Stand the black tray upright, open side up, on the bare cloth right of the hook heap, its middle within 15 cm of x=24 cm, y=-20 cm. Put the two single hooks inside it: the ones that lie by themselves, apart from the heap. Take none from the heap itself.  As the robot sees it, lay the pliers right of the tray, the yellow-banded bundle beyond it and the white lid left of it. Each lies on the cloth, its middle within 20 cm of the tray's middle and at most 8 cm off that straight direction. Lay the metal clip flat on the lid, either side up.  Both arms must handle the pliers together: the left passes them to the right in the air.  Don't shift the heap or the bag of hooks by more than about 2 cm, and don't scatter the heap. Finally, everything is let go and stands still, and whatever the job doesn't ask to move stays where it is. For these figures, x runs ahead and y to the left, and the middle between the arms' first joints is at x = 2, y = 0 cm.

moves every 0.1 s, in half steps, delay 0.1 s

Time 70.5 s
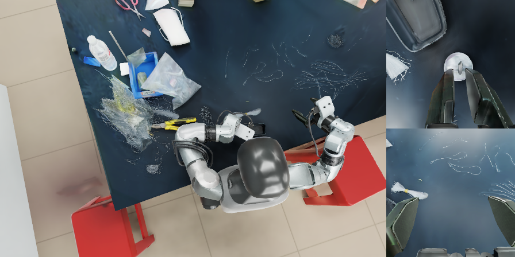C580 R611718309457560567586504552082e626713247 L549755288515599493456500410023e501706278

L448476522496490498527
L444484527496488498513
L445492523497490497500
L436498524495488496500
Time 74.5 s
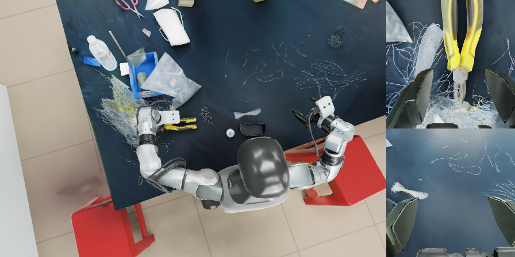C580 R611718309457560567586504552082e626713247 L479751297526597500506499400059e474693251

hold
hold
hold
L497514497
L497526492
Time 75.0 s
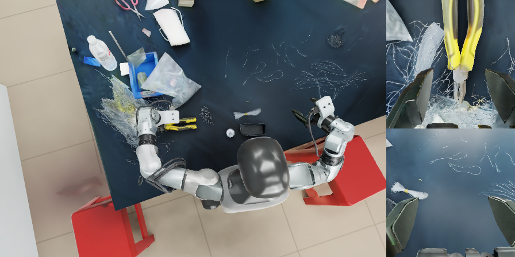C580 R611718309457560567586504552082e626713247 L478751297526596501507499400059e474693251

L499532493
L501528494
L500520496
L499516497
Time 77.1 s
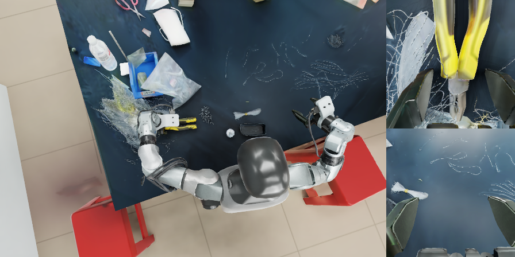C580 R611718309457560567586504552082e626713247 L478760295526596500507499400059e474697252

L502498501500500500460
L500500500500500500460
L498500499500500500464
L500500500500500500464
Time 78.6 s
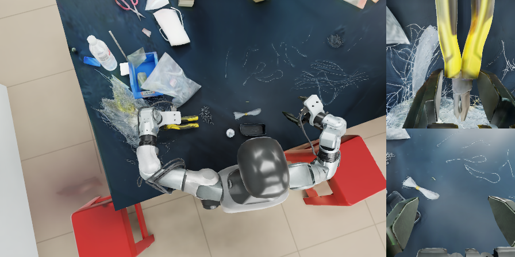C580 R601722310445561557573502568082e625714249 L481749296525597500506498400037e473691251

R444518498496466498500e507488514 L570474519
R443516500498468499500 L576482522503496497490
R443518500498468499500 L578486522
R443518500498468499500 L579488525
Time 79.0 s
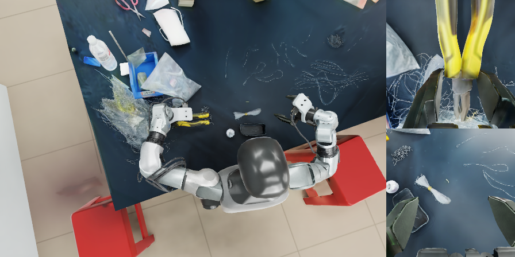C580 R591725310436563545559502581082e626712252 L492745298526597499506497400037e474690253

R445518499499468497500 L577490524
R445518499499468497500 L573490522
R445518499499466497500 L573492522
R448516498499468497500 L571492522
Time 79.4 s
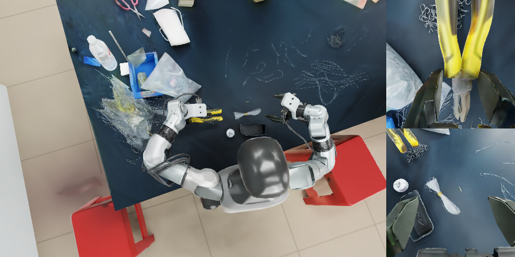C580 R582728310429563532543503590082e624712257 L506744302527596499507498400037e477692260

R445520499499466497500 L571492522
R441520499500464496500e488488541 L571490523503496503490
R449518501499470497500e490486535 L561490521
R449518496499470497500 L546492519
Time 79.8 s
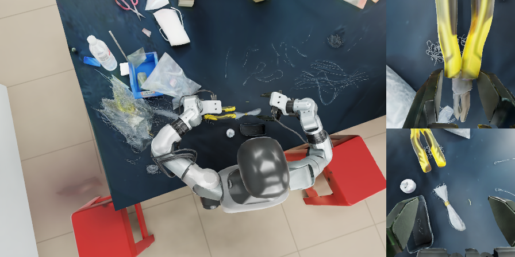C580 R572731310426565517524502597082e622712263 L520744305527596499506497400037e483695268

R449516496498470499500 L536494518504496502490
R450512499501472498500 L536492518504496500490
R466510498500480500500 L524490515504498500490
R471508500500484500500 L510490511506498501490
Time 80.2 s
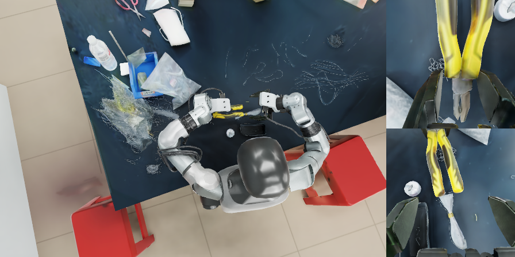C580 R564733310425566504508503600082e619710269 L527744306526597498508496400037e488695273

R475504502502484501500 L504490511506500501490
R474502504502486501500e490488522 L505492509
R478500501502488501500e494486517 L506492507
R479498502502490501500 L505492509
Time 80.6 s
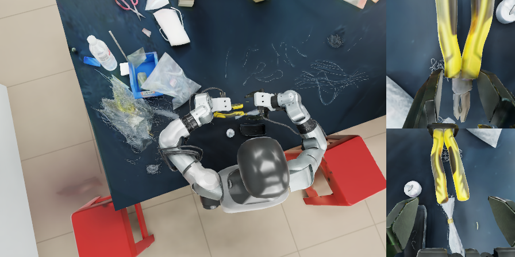C580 R561736310426567499500502600082e617710272 L527744307525597499509497400037e489695273

R479498502501490503500 L503492508
R479496502501490503500 L504494506
R479496502502490501500 L503496503
R484494501504492502500 L502498501
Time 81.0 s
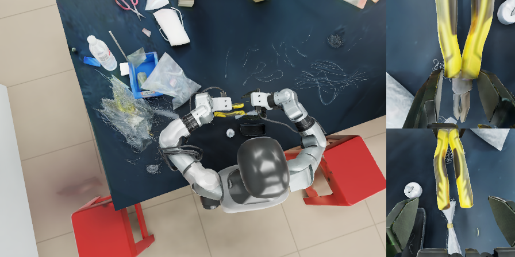C580 R558737310426567494495503600082e616709273 L527743307525597500508498400037e489695274

R488494503504496502500 L502498501
R492492503
R492490503
R492490503
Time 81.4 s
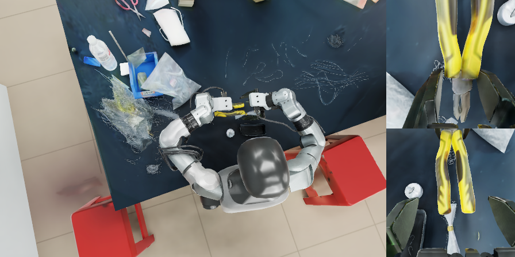C580 R558737310427568493493503600082e615709274 L528743308525597501508499400037e489695274

R492490503
R494492504
R497492503
R497496501
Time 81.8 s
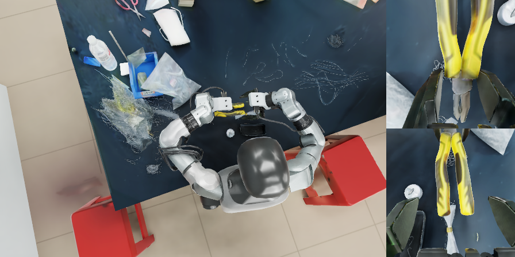C580 R557736310426567493492502600082e615709275 L528743307525597501508499400037e489695274

hold
hold
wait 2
R489510499500498500488
R480518500500498500488
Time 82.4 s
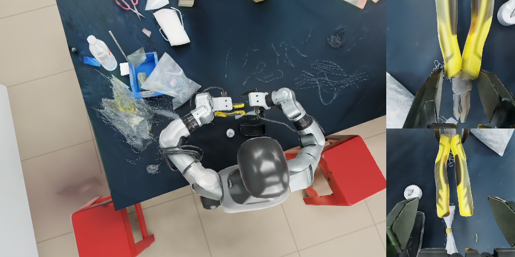C580 R556736310426567493492502600080e614709275 L528743307525597501508499400037e489695274

R477526498498498499493
R481526498
R490518498
R492514498
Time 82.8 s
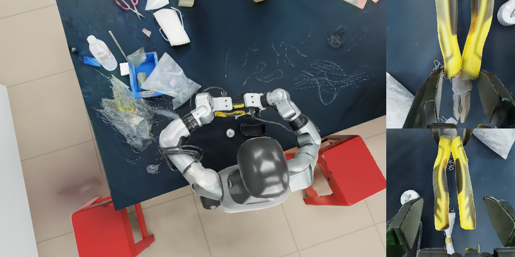C580 R553739310426566492491502600071e612711275 L528743307525597501508499400037e489695274

R492514498
R490516498
R490514498
R488514497500498500500
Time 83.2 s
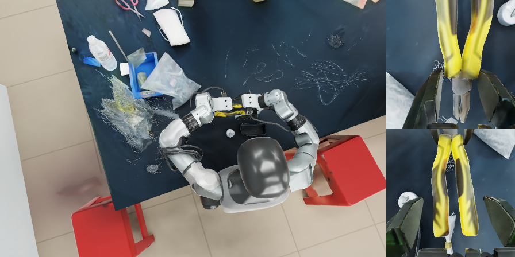C580 R551741310426566492492502600071e611712275 L528743308525597501508499400037e489695274

R490512498
R495510498
R499506497
R499504497
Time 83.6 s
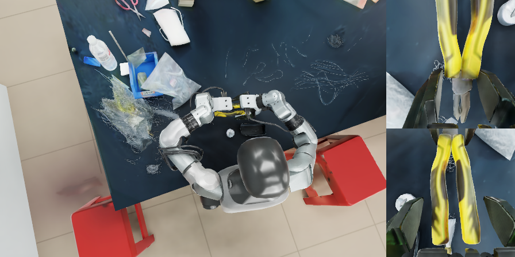C580 R550742310425566492491502600071e610713276 L528743308525597501508499400037e489695274

R501504498
R499504497
R501504498
hold
hold
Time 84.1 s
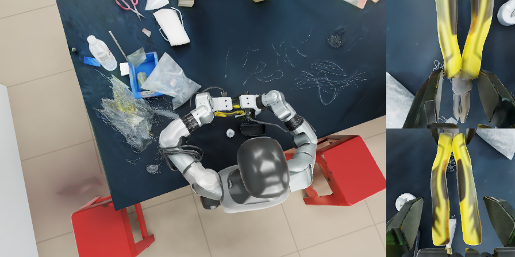C580 R549742309426566492491502600071e610713276 L528743308525597501508499400037e489695274

hold
R500500500500500500460
R500500500500500500460
R500500500500500500460
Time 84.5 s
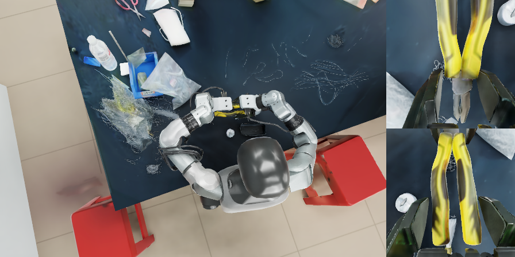C580 R550742309426566492491502600054e610713276 L528743308525597501508499400037e489695274

R500500500500500500460
R500500500500500500460
R500500500500500500460
hold
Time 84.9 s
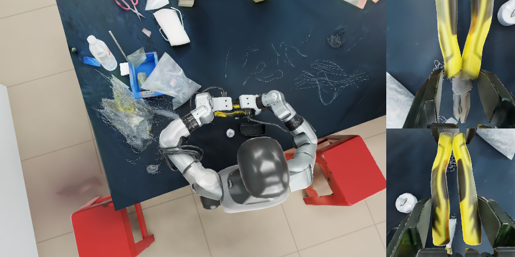C580 R550742309426566492491502600051e610713276 L528743308525597501508499400037e489695274

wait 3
L496488500500500500539
L494478499500500500539
L486458496499498497533
R498496499 L481450489497498497513
R527496499 L457454483499494488500
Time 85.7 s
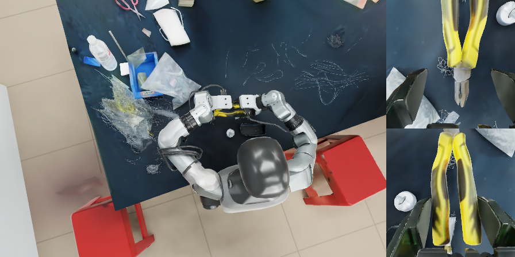C580 R550743310427568492491502600051e610713275 L526737308526596503509501400074e487692273

R556496502 L441468475498494481500
R556494503 L449484477499494484500
R556492503501510503490 L465490480499498484500
R565494501501520503490 L469494481500500485500
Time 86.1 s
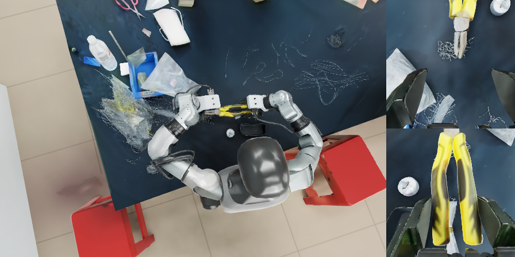C580 R558744310427568493492502600051e615712272 L517731306534594505514500401074e480689265

R565494503502522501490 L465498484499498488500
R562488500505526502490 L474498486500498491500
R566488495505530504490 L479498488498498490500
R560492494504526502490 L481502489497498492500
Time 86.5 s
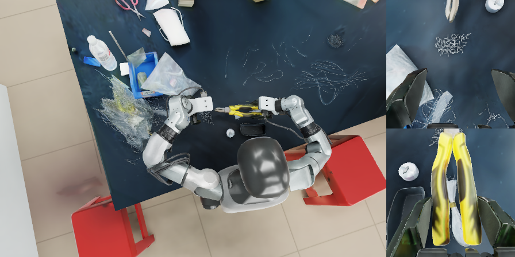C580 R570744308427568503506503600051e621711265 L512730304540592506514501401074e477689259

R558488493505528502490 L490504493
R565490488505532502490 L494506493e496490494
R559492487504528502490 L496508494e498488495
R557488491506528501490 L497510492496498500500
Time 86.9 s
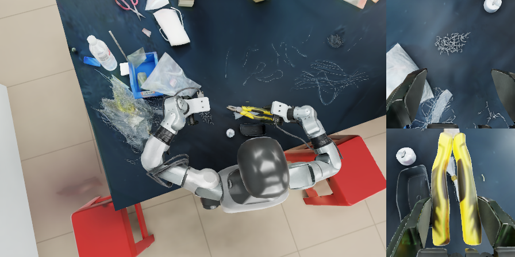C580 R582745305429568516525504597051e627709253 L511728304542590507513501401074e476688257

R565490488506530501490 L498514490493498501500
R561496486504528500490 L495510491496498500500
R560490488506528501490 L496508494
R566492486506530501490 L498506495
